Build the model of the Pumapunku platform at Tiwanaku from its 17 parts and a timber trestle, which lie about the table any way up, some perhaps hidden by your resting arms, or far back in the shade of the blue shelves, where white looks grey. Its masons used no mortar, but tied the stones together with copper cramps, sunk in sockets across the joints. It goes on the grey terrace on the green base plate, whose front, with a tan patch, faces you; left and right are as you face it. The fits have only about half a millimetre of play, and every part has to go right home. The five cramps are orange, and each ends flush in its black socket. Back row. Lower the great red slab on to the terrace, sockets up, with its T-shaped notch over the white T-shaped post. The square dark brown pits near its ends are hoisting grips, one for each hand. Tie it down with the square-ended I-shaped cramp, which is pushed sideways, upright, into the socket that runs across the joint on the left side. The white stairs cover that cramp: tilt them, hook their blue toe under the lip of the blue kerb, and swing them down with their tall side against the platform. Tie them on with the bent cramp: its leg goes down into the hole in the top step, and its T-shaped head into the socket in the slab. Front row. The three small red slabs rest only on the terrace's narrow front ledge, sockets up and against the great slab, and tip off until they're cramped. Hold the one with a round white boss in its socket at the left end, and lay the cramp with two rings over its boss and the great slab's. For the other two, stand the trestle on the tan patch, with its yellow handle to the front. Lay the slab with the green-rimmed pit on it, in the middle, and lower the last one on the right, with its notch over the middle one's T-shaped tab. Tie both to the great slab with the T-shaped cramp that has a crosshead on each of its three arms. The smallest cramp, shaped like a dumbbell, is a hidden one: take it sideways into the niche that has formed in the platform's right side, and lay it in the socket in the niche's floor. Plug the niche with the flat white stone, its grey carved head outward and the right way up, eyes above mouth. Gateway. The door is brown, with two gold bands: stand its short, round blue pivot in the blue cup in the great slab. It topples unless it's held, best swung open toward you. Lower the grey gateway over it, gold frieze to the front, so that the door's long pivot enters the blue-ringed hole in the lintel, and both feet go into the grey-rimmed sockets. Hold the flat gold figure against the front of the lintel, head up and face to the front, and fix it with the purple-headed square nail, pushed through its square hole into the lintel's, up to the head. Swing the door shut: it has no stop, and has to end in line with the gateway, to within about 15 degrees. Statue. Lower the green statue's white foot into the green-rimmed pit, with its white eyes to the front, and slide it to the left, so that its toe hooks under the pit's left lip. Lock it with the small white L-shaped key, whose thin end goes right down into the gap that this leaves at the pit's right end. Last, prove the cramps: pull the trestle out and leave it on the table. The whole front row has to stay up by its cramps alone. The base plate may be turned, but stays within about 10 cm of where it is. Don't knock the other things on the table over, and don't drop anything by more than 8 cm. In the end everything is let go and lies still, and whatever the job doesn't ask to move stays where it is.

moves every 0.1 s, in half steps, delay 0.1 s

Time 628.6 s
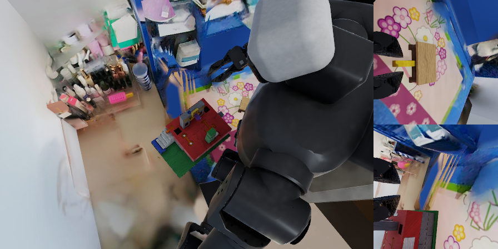C570 R520714377426562474549524416019e622610418 L565739340527558577594500466025e509673219

done
